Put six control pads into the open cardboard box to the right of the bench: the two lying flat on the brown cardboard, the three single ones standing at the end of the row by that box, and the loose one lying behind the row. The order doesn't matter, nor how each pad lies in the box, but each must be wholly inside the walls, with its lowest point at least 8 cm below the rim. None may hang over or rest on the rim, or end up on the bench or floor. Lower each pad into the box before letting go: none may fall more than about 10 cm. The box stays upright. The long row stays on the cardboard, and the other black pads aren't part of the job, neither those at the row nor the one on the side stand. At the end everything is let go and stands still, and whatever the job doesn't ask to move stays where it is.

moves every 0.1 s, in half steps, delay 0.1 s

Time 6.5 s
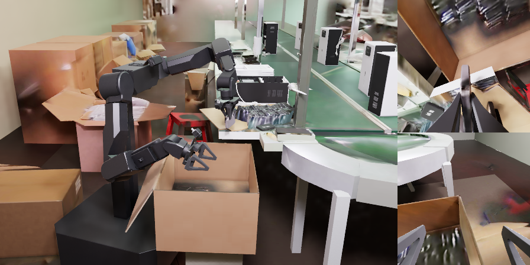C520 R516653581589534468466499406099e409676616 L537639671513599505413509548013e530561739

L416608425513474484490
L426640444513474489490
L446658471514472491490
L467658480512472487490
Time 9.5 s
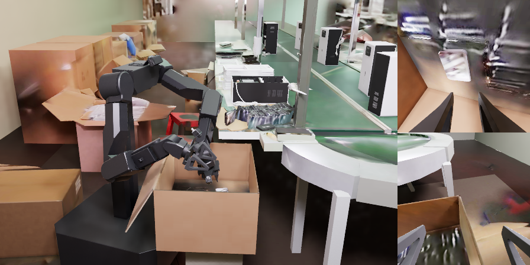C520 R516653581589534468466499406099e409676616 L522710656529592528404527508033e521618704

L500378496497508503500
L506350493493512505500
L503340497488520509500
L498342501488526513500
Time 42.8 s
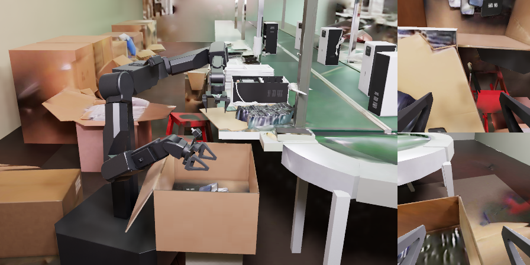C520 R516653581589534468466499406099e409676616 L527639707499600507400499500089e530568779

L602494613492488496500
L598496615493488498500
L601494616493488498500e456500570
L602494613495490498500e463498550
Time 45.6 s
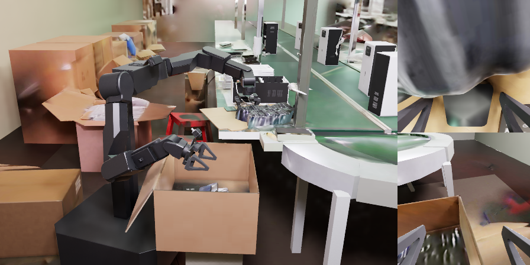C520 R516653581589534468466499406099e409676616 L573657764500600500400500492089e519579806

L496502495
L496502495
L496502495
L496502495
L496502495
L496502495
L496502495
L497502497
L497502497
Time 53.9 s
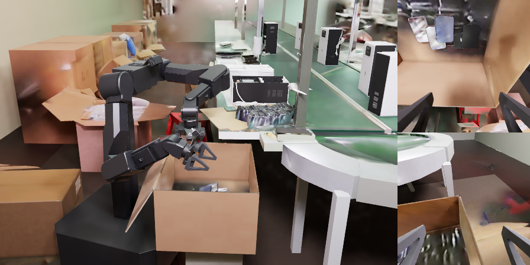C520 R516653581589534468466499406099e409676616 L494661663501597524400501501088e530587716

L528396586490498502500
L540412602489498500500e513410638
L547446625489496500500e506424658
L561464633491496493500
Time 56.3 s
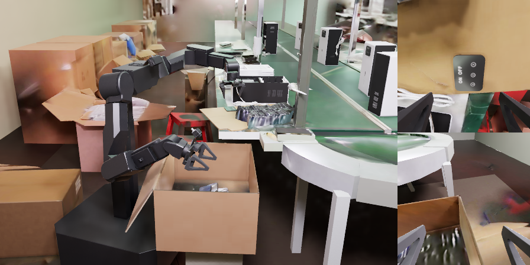C520 R516653581589534468466499406099e409676616 L552639776503600498401503485088e496577827

L489518506502500506500
L491518505502500506500
L491518505502500506500
L493514505
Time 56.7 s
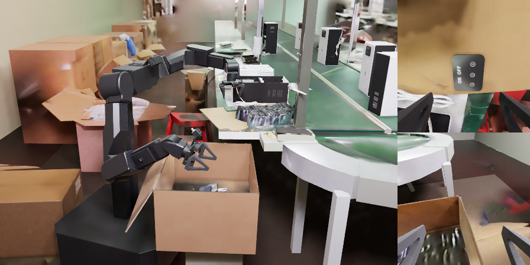C520 R516653581589534468466499406099e409676616 L552640776502600499401501485088e496577827

L496506501
L498504501
hold
hold
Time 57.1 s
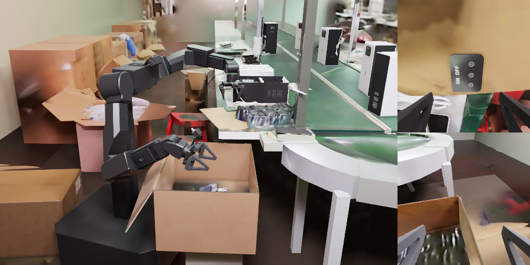C520 R516653581589534468466499406099e409676616 L551641776501600499401500485088e496577827

hold
hold
L498512501
L496522501
L495546504
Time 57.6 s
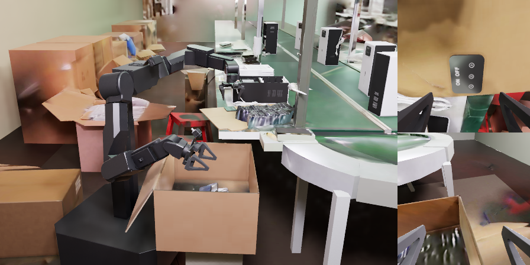C520 R516653581589534468466499406099e409676616 L551643777501600499401501485088e497578827

L494564502
L492562501
L495548498
L500524496
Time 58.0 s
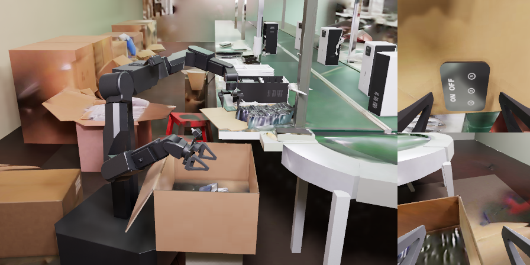C520 R516653581589534468466499406099e409676616 L550654778500600499401500484088e498580826

L500512496
L502504495e504510499
L502504495e504510499
L500506496
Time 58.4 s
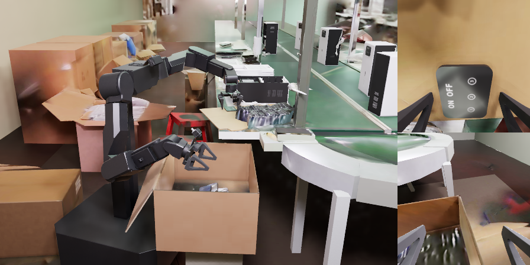C520 R516653581589534468466499406099e409676616 L550657778500600499401500484088e498581826

L500504496
L500502496
L500502496
L500502496
L500502496
L500502496
L500502496
L500502496
L500502496
L500502496
L500502496500500500460
L500502496500500500460
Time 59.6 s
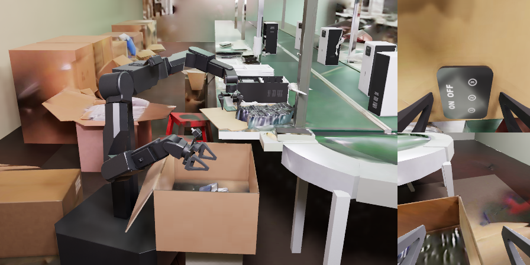C520 R516653581589534468466499406099e409676616 L550657777500600499401500484081e498581826

L500498496501502502472
L499496496501502502486
L500474496502500499486
L499454492502500499486
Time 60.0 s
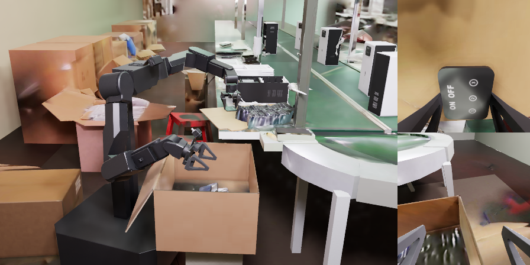C520 R516653581589534468466499406099e409676616 L550656778499600500401499484061e498581826

L487444449
L473440410495502493490
L448458372496510495490
L438472352498514494490
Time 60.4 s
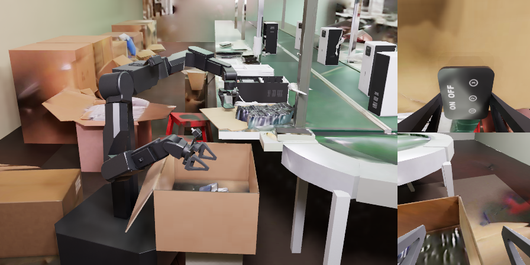C520 R516653581589534468466499406099e409676616 L546651771498600502403498477061e499580825

L427480339501520497490
L423484345504522499490
L422486350506522498490
L417490352508520499490
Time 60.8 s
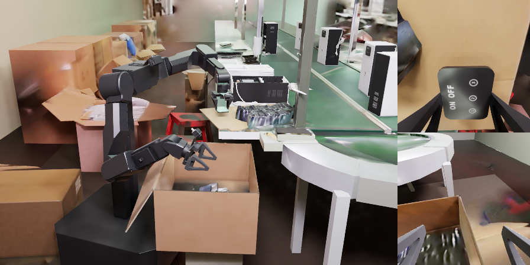C520 R516653581589534468466499406099e409676616 L534648743500600504402501481061e512576812

L416492354509520501490e592456340
L416492356509522501490e578452319
L424492366512522498490
L430486364510518498490
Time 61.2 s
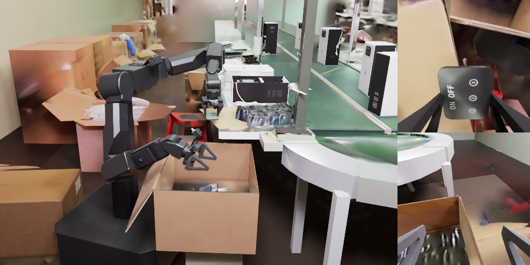C520 R516653581589534468466499406099e409676616 L519649715498599511401499488061e529570781

L430488360510518498490
L433496356510516498490e497472298
L435520360508512499490e480486303
L447532364508510493490
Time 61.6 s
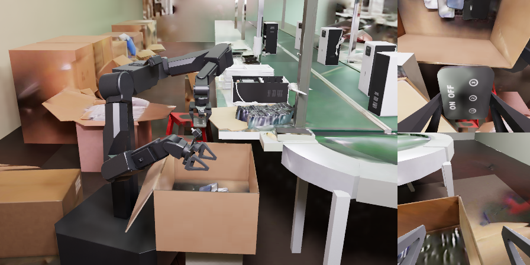C520 R516653581589534468466499406099e409676616 L504650689498598519400498498061e533568744

L455566385509508496490
L454598400509506501490
L469626435511504500490e468586386
L482634451508504499490e469596411
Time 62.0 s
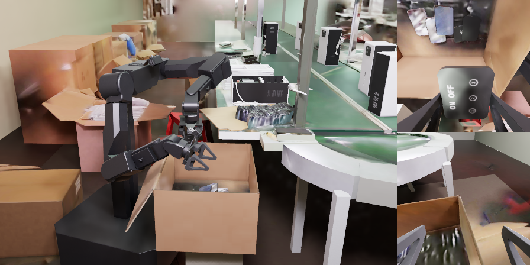C520 R516653581589534468466499406099e409676616 L494665668500597525400499504061e528578714

L495638476507502497490
L498642488
L503630497e488624490
L505618496e489626504
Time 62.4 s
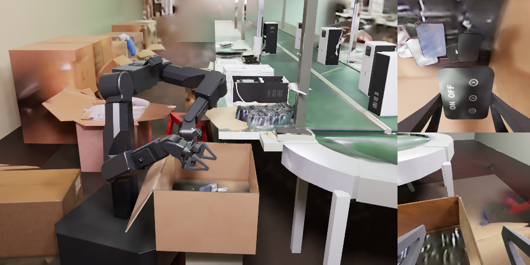C520 R516653581589534468466499406099e409676616 L492693663502596528400500508061e523599702

L493598498504496505490
L507574495
L520548490500496494490e492556514
L511532489e494554519
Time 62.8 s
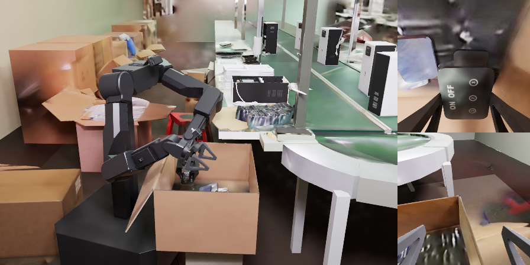C520 R516653581589534468466499406099e409676616 L492712663502595530400500508061e521617703

L483520494498494507490
L506502498
L517494494
L517492494e506500511
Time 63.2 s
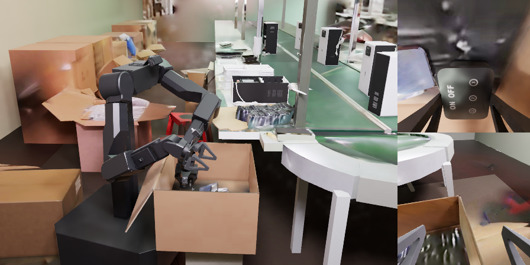C520 R516653581589534468466499406099e409676616 L490717663501596530400498508061e519625704

L515490494497498499515e506500511
L509494496498496501515
L506496498500498500511
L505494496
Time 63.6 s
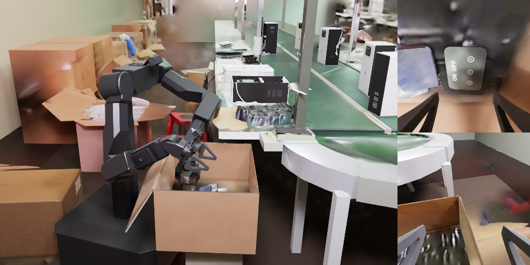C520 R516653581589534468466499406099e409676616 L491716663501596529400499507073e520625705

L505494496
L503496497
L504498499
L504498499
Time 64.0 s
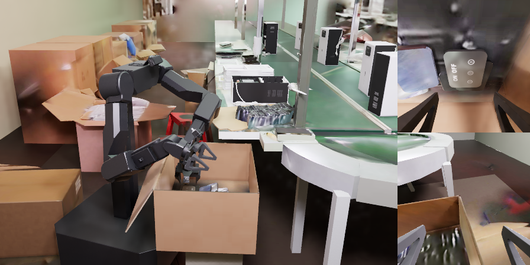C520 R516653581589534468466499406099e409676616 L491716662501596529400499507074e520625705

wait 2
L502494499
L500488500
L500460500
L502430499
L502392495489504500500e535434525
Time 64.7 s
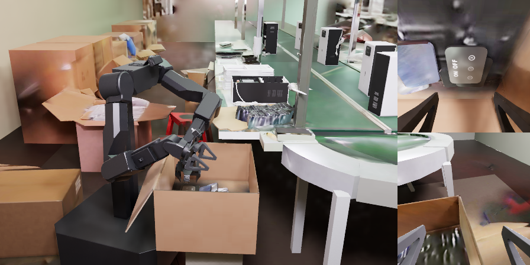C520 R516653581589534468466499406099e409676616 L492712663501595530400499506074e521622706

L498374494484506502500e539418530
L492364501482508503500
L492360501479510501500
L487364500480512503500
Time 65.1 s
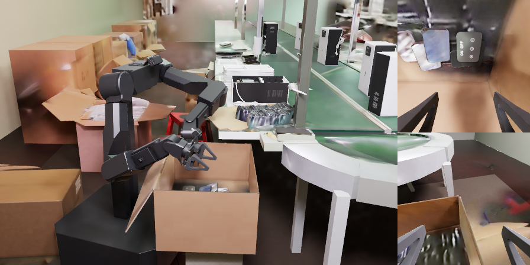C520 R516653581589534468466499406099e409676616 L493688661501598520400500506074e528607712

L491368504484508502500e518392530
L492384501487506500500e506390517
L500394500492508495500
L495428504
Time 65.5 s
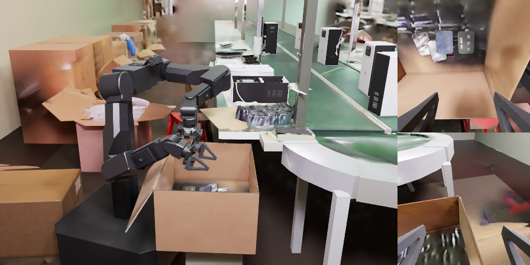C520 R516653581589534468466499406099e409676616 L493664661500599511400499509074e531589717

L495450504
L497470503e488436496
L497482503e483432489
L509492507501504491500
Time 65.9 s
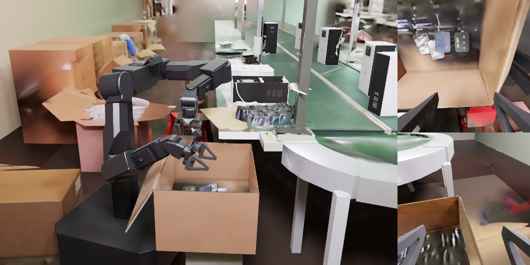C520 R516653581589534468466499406099e409676616 L492655661498600509400497508074e531580719

L494504507501506497500
L490506508504506499500
L488506509
L489506506
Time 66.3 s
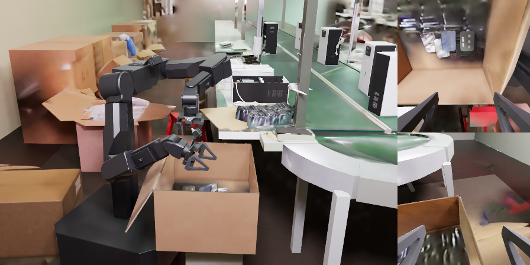C520 R516653581589534468466499406099e409676616 L494654661500600509400500508074e530575719

L489504504
L492502501
L496502500
hold
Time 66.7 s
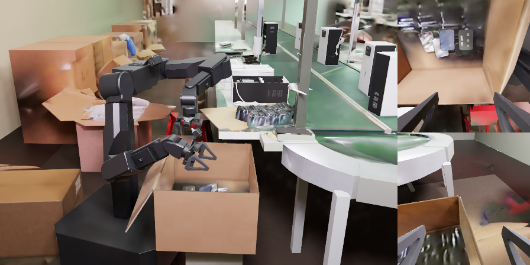C520 R516653581589534468466499406099e409676616 L493654662501600510400500510074e529575718

hold
hold
hold
hold
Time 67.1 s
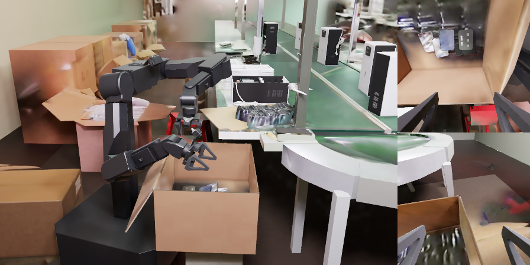C520 R516653581589534468466499406099e409676616 L492654662501600510400500510074e529575718

hold
hold
hold
hold
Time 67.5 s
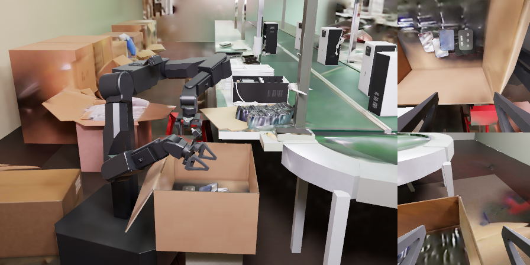C520 R516653581589534468466499406099e409676616 L492655662501600510401500510074e529575718

hold
hold
hold
hold
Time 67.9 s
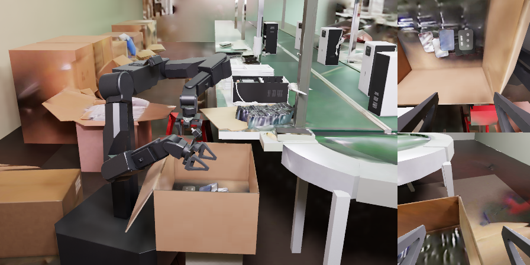C520 R516653581589534468466499406099e409676616 L492655662501600510401500510074e529575718

done
